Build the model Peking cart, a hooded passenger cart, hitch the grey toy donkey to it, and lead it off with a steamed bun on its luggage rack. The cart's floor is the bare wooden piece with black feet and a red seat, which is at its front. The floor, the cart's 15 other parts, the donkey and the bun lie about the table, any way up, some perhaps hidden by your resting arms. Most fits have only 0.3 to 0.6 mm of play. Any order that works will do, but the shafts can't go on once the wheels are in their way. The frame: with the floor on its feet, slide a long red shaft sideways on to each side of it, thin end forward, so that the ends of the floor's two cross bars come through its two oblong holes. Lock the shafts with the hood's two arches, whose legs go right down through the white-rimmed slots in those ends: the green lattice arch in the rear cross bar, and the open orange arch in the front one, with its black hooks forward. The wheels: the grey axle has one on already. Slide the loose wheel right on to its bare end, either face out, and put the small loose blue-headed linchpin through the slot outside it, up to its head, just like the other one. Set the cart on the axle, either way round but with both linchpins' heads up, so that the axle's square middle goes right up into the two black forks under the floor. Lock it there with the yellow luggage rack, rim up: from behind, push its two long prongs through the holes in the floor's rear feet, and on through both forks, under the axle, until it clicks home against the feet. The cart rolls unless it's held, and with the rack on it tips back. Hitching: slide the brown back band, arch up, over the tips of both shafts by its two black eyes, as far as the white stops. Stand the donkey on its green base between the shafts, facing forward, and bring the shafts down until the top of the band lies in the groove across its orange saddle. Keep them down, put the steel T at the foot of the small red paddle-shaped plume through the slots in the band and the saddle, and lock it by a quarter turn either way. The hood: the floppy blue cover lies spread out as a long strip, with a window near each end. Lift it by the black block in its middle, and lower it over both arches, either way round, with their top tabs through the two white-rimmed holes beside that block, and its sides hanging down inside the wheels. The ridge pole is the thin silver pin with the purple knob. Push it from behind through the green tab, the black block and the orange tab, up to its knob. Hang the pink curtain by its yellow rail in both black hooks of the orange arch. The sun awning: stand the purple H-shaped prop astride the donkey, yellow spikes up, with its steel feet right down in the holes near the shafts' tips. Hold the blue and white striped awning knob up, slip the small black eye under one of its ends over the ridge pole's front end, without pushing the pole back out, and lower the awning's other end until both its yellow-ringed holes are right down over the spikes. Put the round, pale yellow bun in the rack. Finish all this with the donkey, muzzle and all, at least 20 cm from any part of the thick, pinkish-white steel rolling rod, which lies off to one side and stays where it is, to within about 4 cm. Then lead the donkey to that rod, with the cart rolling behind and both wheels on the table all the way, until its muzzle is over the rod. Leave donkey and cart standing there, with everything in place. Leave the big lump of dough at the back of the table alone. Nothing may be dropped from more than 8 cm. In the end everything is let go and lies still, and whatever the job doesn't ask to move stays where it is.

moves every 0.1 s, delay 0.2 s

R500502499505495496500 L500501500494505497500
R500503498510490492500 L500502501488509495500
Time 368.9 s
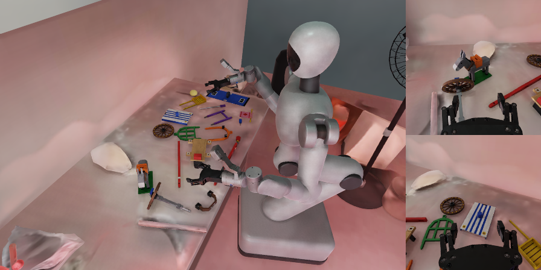C541 R511696587405528491490499599071e630721560 L493698424412528537539500592070e614722416

R500504499513488490500 L499502499485511494500
R499503498513488490500 L499503500485512493500
R499503498513489490500 L499503499485511494500
R499503499513489490500 L499503499485511494500
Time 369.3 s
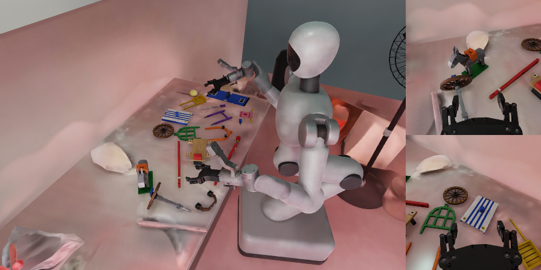C541 R511697585411542481473486595071e630715574 L493699425421543544553512584070e610716402

R500504499513488490500 L500504499485511493500
R500504499512488490500 L499503499485511493500
R499503499512488490500e498458544 L499502499486511494500e485458460
R499503499513489491500e498452543 L499502499486511494500e486454461
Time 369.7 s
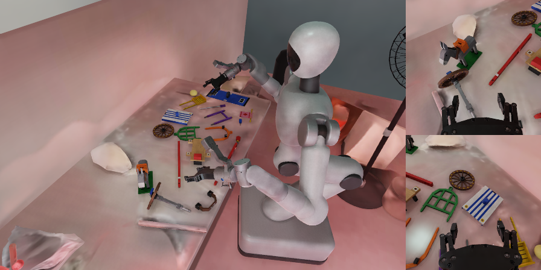C541 R512699584422558476455476586071e629703591 L493701425433559545567523571070e603704386

R500505502514489490500 L499504496484511493500
R500504500513488490500 L500503498484512493500
R499502500513488491500 L499501498485511494500
R499502500513488491500e486449523 L498501498486511494500e480457485
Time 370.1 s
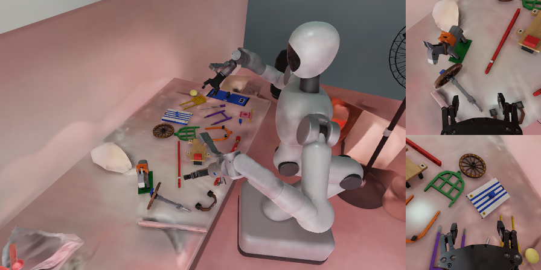C541 R512701583436573475437470572071e626686605 L494702425447574542580529553070e596688374

R499502500513489490500e483451518 L498501498486511494500e479459489
R500501504514489490500 L498500495484511495500
R499499500513488491500 L499500499485512495500
R497498499512489492500 L498499501486511494500
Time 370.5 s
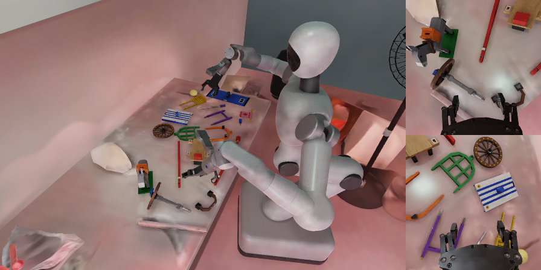C541 R513703582452585479421469553071e619670612 L494704424460586532590530532070e587673370

R497499497512488492500e478458504 L498499499486511494500
R498498502513489492500 L498498496485511495500
R498497503514488491500 L498498495485511495500
R498497502514488491500e476448494 L498498497485511494500
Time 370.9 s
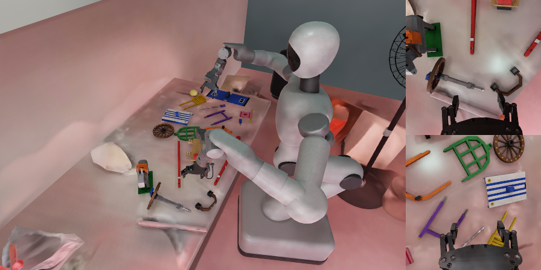C541 R513705581467593487410473534071e609658612 L494705425473594520596526511070e578658372

R498497502514487490500e475447490 L497498497485511494500
R497496504515487490500e474449485 L496498497485511495500
R497495505510493495500 L498498498491506497500
R498495503504499500500 L499498498496502500500
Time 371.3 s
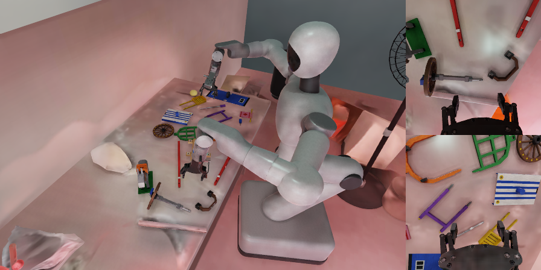C541 R513706581483598499402483513071e601643610 L494706424483598504598517490070e571643375

R499499502
hold
hold
hold
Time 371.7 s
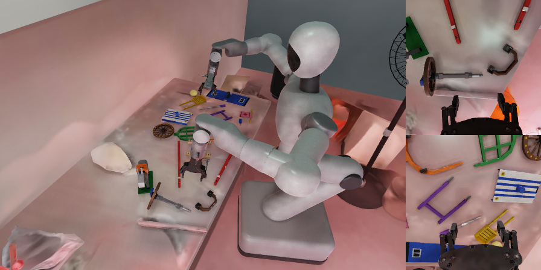C541 R512705581483598502402483512071e598637608 L494705424483599501598517488070e569639378

R500509488494499499460 L498502505500505501460
R499517475489499499460 L497504510499511503460
R499520473488499498468 L497506513499512503468
R499520472488498498487 L497506514499512503487e498490504
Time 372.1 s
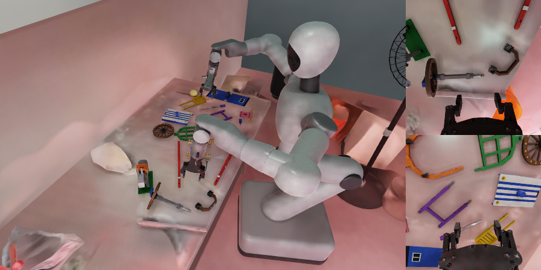C541 R512708576483598494402484512041e598638608 L493706425481598502596519481040e569638378

R499521471488498499500e494504498 L497505513499513503500e498488505
R500521472489498499500e494503498 L497503510499512503500
R500521474489498498500 L497505512499512503500
R500522471487499498500 L497506513499513503500
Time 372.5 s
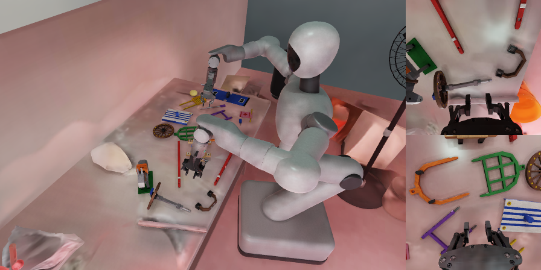C541 R511716564485596477402487512029e596642608 L492708430477597505591523464027e569637379

R500521472488499498500 L498507513499512502500
R500520472489498498500 L498507512499512503500e497492505
R499521470488498498500 L498507513499513503500e497491505
R500521472488499498500 L497504511498512503500
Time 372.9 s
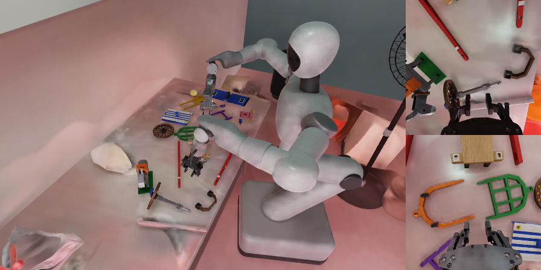C541 R511723553487591460401491512029e593646607 L490710435474596508582527449027e568636380

R500521472488499498500 L496505511498512503500
R500521470487498498500 L497506513499513503500
R500521472488498498500 L499507512499512503500
R500521472489498498500 L499507512499512503500
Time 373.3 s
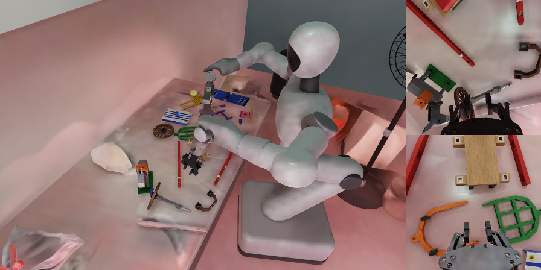C541 R510731540490582444401495510029e588652605 L488712440470595511569530434027e566635381

R499521470488498498500 L498507513499513502500
R500521471488499498500 L498507512499512502500
R501513485493500498500e495518494 L496508513499513504500
R501505495e500509498 L496509516498517504500
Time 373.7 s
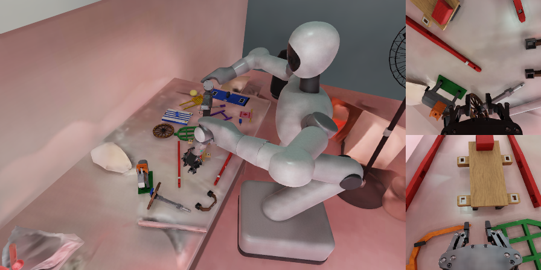C541 R510739529493571430400499508029e584658601 L487714445468594515555531423027e565635383

L497510518498518504500
L495509517498518504500
L495510516498518504500
L495509517499517504500
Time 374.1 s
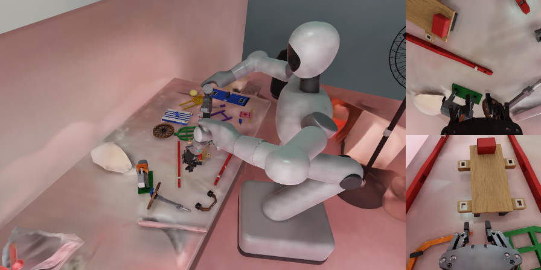C541 R510740528494570429400500508029e583661600 L485717451467592522531533411027e562636385

L496510517499517504500
L496509517498518505500
L496510517498518504500
L495510517498518504500
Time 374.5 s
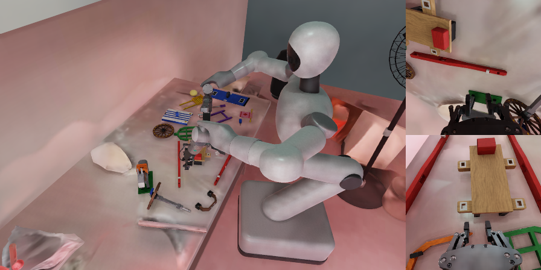C541 R510740527494570429400500508029e583661600 L483720458466590529504532405027e559637388

L495510517499518504500e491511508
L496509518499517504500e491512508
L495509518499517504500
L495508519499518505500
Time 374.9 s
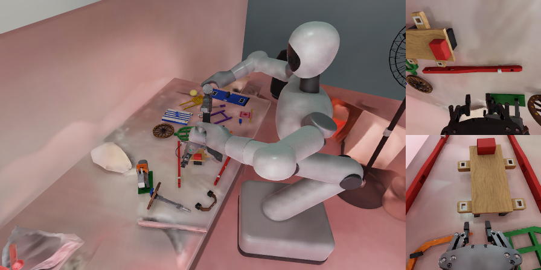C541 R510740527494570429400500508029e583661600 L481723465469588535477529407027e556640392

L495508518499518505500
L496508518499518504500
L495508518498517504500
L495509518498517504500
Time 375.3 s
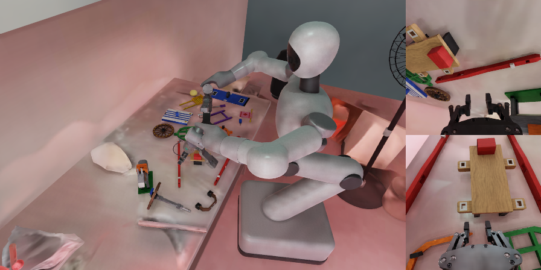C541 R510740527494570429400500509029e583661600 L479726472473587542451525417027e552642397

L495509518499518504500
L495510517498517504500
L495509517498517505500
L495509518499518505500e491507519
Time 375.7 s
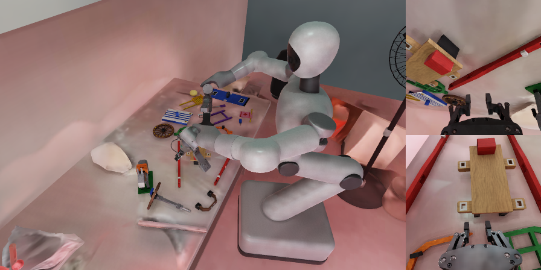C541 R510740527494570429400500509029e583661600 L477729480478586546429519432027e548644404

L495510516499518505500e491508521
L495509518499517504500
L495509517498517504500
L494509517498517505500
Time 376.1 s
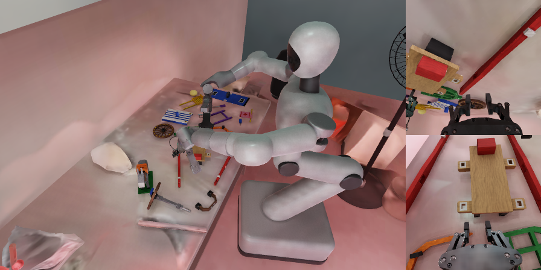C541 R510740527494570429400500509029e583661600 L475732487485585550413512453027e545646412

L496507510499510503500
L497506509499509502500
L496506510499511503500
L497506512499511503500
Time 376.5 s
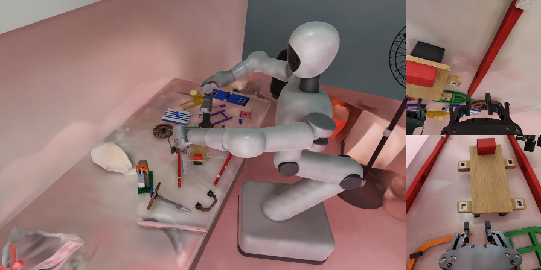C541 R510740527494570429400500509029e583661600 L474735492490586551405507470027e542647420

L498505506499506502500
L498504505499504502500
L498504505499505502500
L499504507500506501500
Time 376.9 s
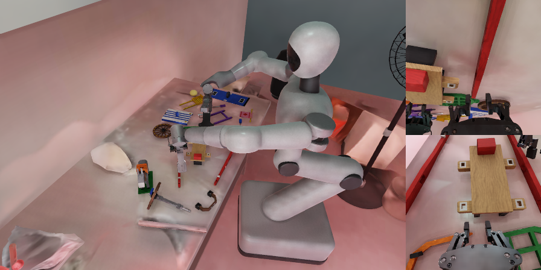C541 R510740527494570429400500509029e583661600 L473736495493586551402503481027e541649426

L498504506500506501500
L498504506499506502500
L498504506499506502500
L499502504500503501500
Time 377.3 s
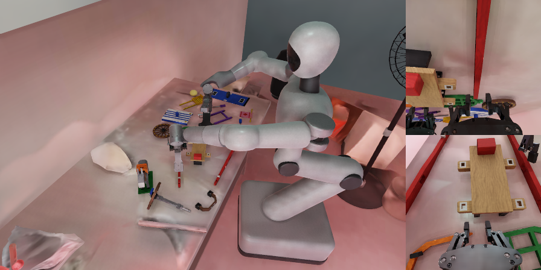C541 R510740527494570429400500509029e583661600 L472737497495586551401501490027e541651430

L499502501
hold
hold
hold
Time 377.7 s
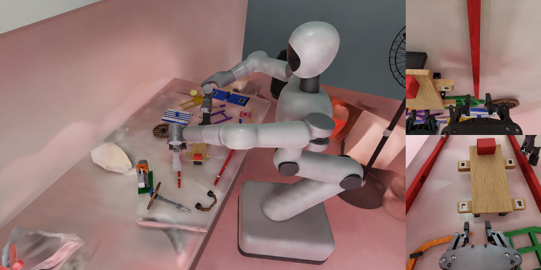C541 R510740527494570429400500509029e583661600 L472738498496586551400500493027e541653433

L500510505
L500516508
L502514508
L500511506
L499510506
L501511507
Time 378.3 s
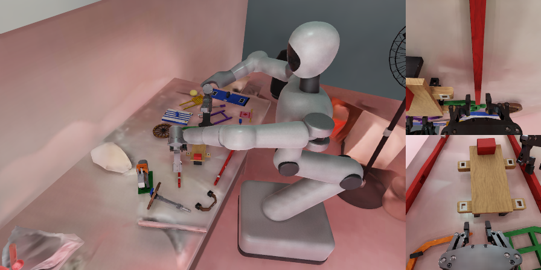C541 R510740527494570429400500509029e583661600 L472743501496586551400500492027e541656435

L500509506
L500506504
L500506503
L500506503
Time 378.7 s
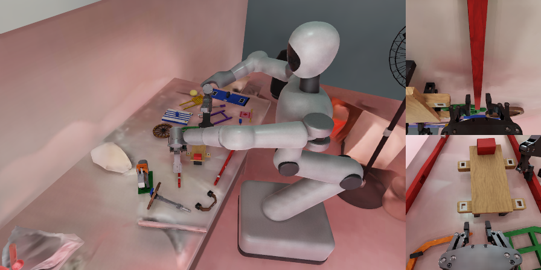C541 R510740527494570429400500509029e583661600 L472746503496586551400500492027e541659438

L501505503
L501504503
L500505503
L501505503
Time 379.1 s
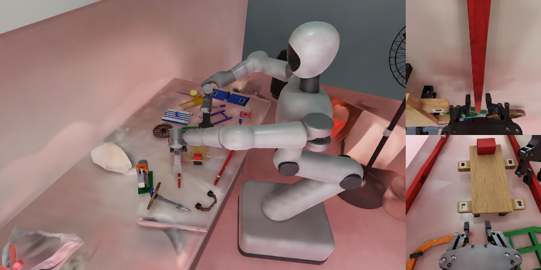C541 R510740527494570429400500509029e583661600 L472748504496586551400500492027e541661440

L501503502
hold
L500500500499501500473
L501500500499501500473
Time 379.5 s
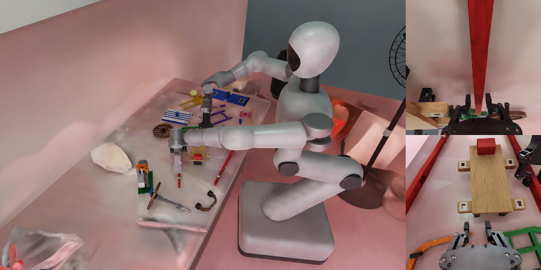C541 R510740527494570429400500509029e583661600 L472749504496586551400500492027e542662442

L500500501500500500484
L500500501500500500489
L500500500500500500489
L501500501500500500489
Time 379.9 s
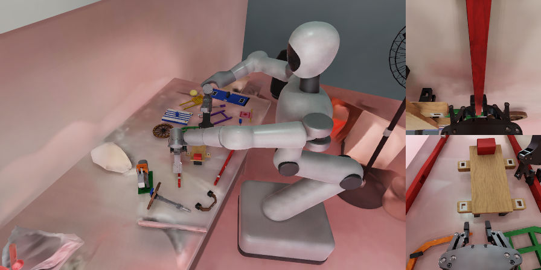C541 R510740527494570429400500509029e583661600 L472749504496586550400500493012e542662442

hold
Le501504499
Le501505499
L501501501
L501500501
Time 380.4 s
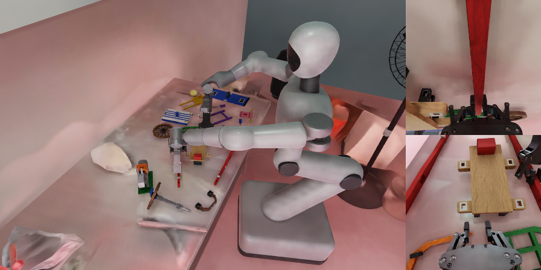C541 R510740527494570429400500509029e583661600 L471749504496587550400499493012e542663441

hold
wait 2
R499507494
R497513489
R499511490
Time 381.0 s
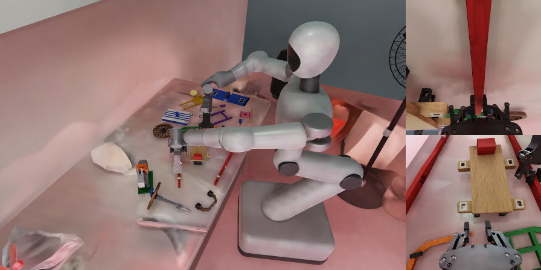C541 R510741527494570429400500509029e583662600 L472749504496586550400500493012e542663441

R500510492
R499510493
R500510492
R500508494
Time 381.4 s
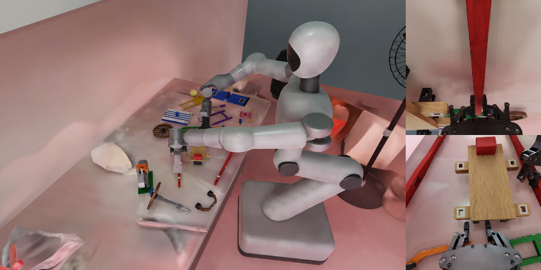C541 R509745523494570429400500509029e581664598 L472749504496586550400500493012e542663441

R501505497
R500505497
R500505496
R501505497
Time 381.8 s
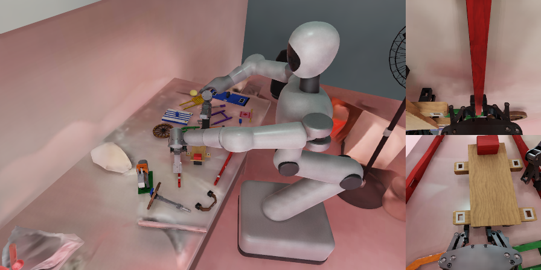C541 R509747521494570429400500509029e580665596 L472749504496586550400500493012e542663441

R500505498
R500505497
R500504497
R500503499
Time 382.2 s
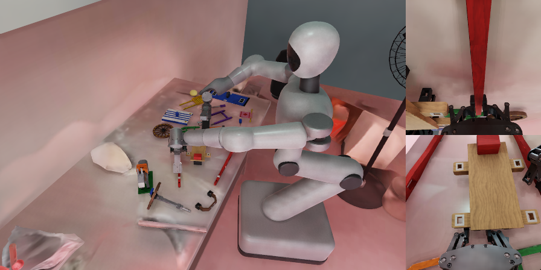C541 R509748519494570429400500509029e579666596 L472749504496586550400500493012e542663441

hold
R500501501501500501472
R501501501501500501472
R501500501500500500483
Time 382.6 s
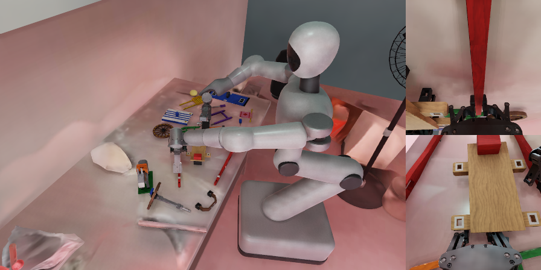C541 R508749519494570429400500509017e579666595 L472749504496586550400500493012e542663441

R500500501500500500488
R500500501500500500488
R500500500500500500488
hold
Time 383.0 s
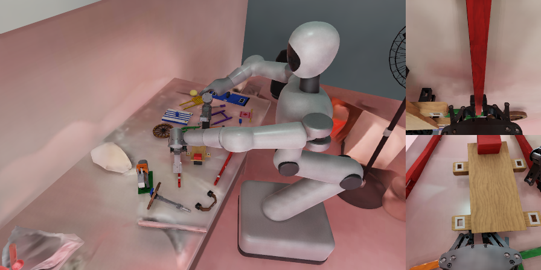C541 R509749519494570429400500509013e579666595 L472749504496586550400500493012e542662440

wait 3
L507490501500504500490
L514480501500508500490
L512481500500507500490
L509491500500505500490
L508498500500504500490
L506498499500504500490
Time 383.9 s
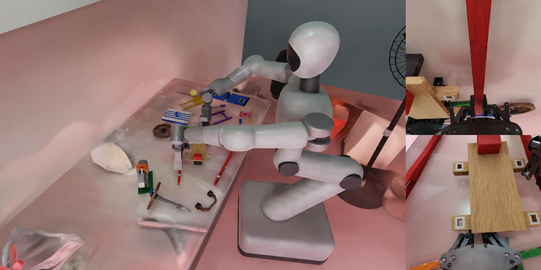C541 R509749519494570429400500509013e579666595 L477743505501586550400500502012e541658437

L506498499500504500490
L506498499500503500490
L505498499500503500490
L502499499
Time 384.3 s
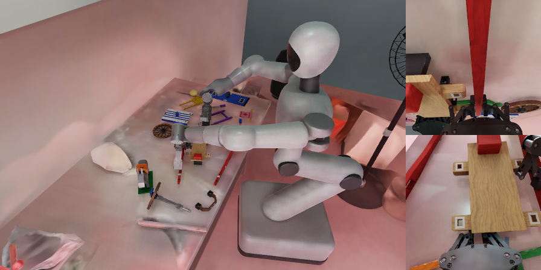C541 R509749519494570429400500509013e579666595 L480743505504586551400501507012e541657436

hold
hold
hold
L501500498
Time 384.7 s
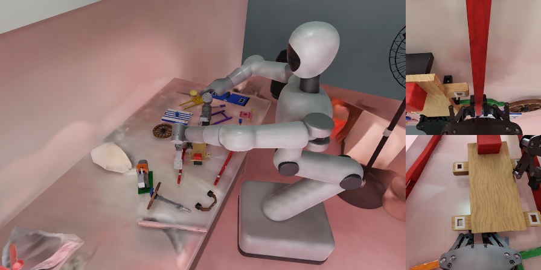C541 R509749519494570429400500509013e579666595 L480743505505586551400501508012e541656435

L502500498499499500490
L502500499
L503499500
hold
hold
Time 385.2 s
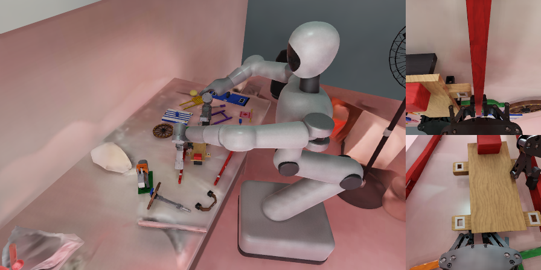C541 R509749519494570429400500509013e579666595 L481743505505587550400501508012e541655434

hold
hold
L501500499
L502500500
L503500500
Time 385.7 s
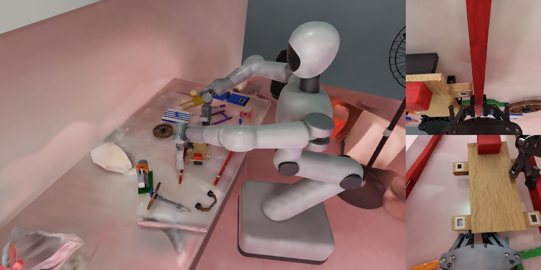C541 R509749519494570429400500509013e579666595 L482743505504587550400501507012e541655433

L504500500
L505499499
L506499500
L505500500
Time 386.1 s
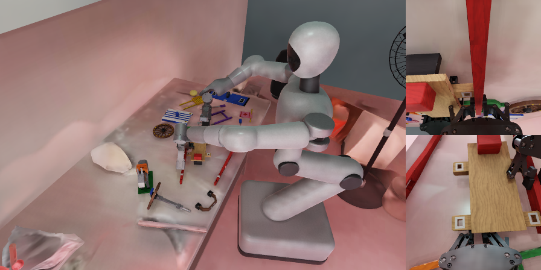C541 R509749519494570429400500509013e579666595 L483743505504587550400500507012e541654432

L506501500
L508501500
L506500500
L503500500
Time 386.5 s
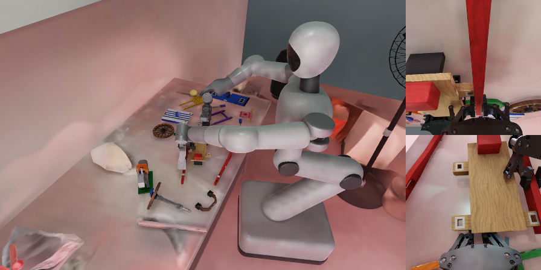C541 R509749519494570429400500508013e579666595 L485743504504587550400500507012e541653430

hold
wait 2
L501501501500500500514
L501501501500500500507
L500500501500500500505
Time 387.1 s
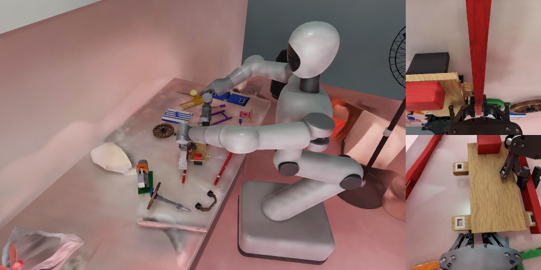C541 R509749519494570429400500508013e579666595 L485743504504587550400501507013e541653429

L500500500
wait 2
L500494500
L500488500
L499485501
